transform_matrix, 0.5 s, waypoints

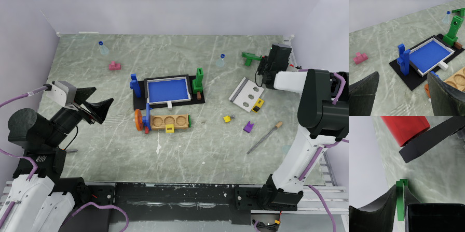R 556 -387 49, 72 -43 -54, -55 13 -83, 10. L 283 225 217, 86 -51 -4, -51 -86 1, 68. Camera 1 -1 720, 39 1 -92, 1 -100 0
right matrix: -0.428 -0.548 0.718 0.556 -0.892 0.130 -0.432 -0.387 0.144 -0.826 -0.545 0.049; gripper: 0.010
left matrix: 0.037 -0.511 0.859 0.283 -0.011 -0.860 -0.511 0.225 0.999 0.009 -0.038 0.217; gripper: 0.068

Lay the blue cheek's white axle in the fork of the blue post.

right gripper: 0.000
left matrix: 0.206 -0.093 0.974 0.208 -0.020 -0.996 -0.091 0.072 0.978 -0.001 -0.207 0.148; gripper: 0.050
